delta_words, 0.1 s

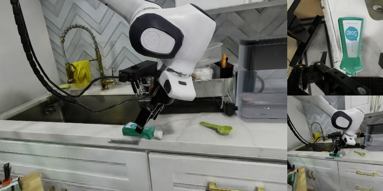R -22 263 494, -44 86 24, 49 0 87, 87. Camera 306, -4 32 95, 99 11 0

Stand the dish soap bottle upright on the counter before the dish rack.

R left 5 down 11 away 3 tipaway 0
